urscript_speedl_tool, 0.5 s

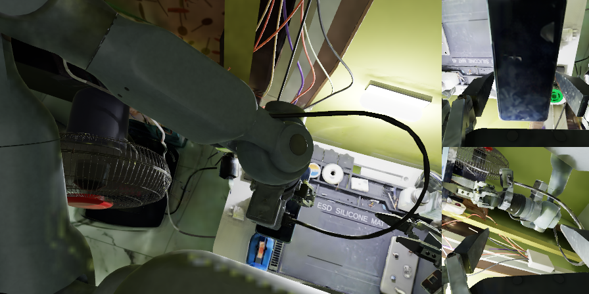R 262 619 83, -92 -15 36, -6 -86 -51, 93. L 126 770 158, 19 98 -2, -93 19 32, 74. Camera 968, 0 94 33, 100 0 0

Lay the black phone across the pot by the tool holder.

speedl(in_tool([0.000, 0.000, 0.000, 0.00, 0.00, 0.00]), a=5) # right
rq_move(18) # right
speedl(in_tool([-0.003, 0.041, 0.143, -0.32, 0.06, -0.15]), a=5) # left
rq_move(169) # left
